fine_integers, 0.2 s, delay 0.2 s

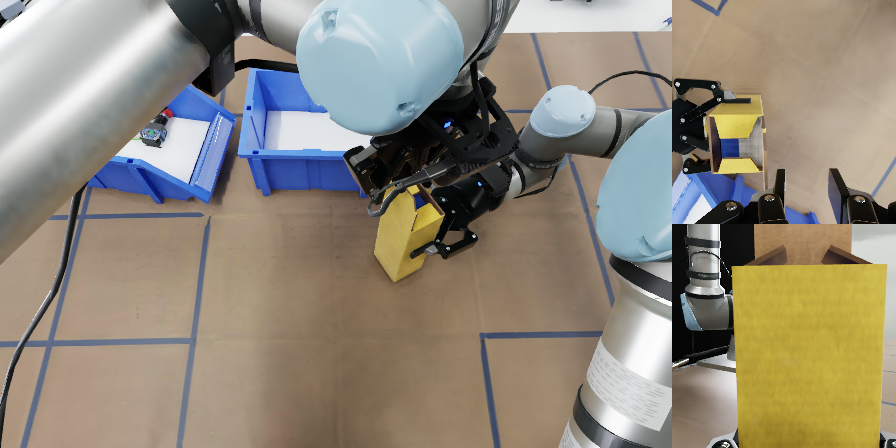R 448 -106 119, -50 87 1, 87 50 0, 68. L 423 -64 312, -7 12 -99, -49 86 13, 33. Camera 152 2 771, 44 -1 -90, -2 -100 0
44753,-10650,11929,-8078,-14002,-8176,6826,42319,-6409,31174,7924,-29944,-2016,3348

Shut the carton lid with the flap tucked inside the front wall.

44756,-10651,11886,-8069,-13985,-8185,4960,42230,-6288,30283,7936,-29937,-1974,3361
